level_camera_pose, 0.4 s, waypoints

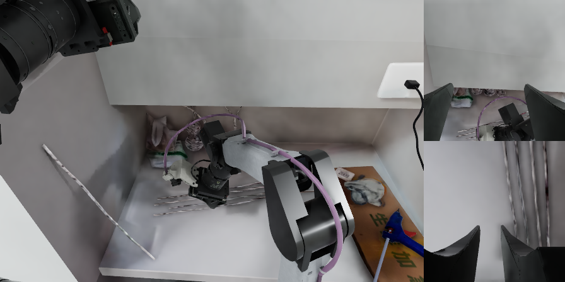R -2 629 478, -38 92 11, 2 -11 99, 24. L -149 118 404, 14 -6 99, 97 -21 -15, 87. Camera 720, 0 65 76, 100 0 0
R500657369462592511502489599024 L463530351514494599597479485087

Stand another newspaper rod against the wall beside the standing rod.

R517672383501600499482501598024
